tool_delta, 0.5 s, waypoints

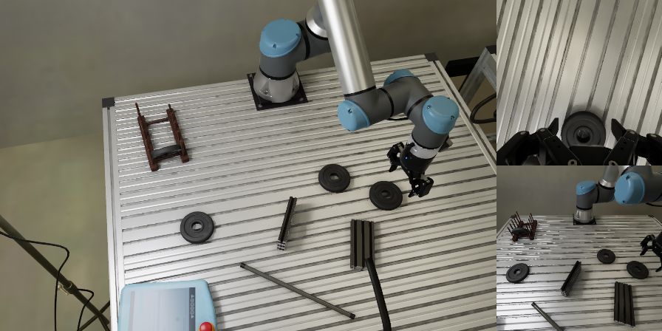R 424 1079 643, -1 100 0, 43 0 -90, 87. Camera 1126, 0 84 55, 100 0 0

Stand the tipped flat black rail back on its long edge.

R439525399485474445490
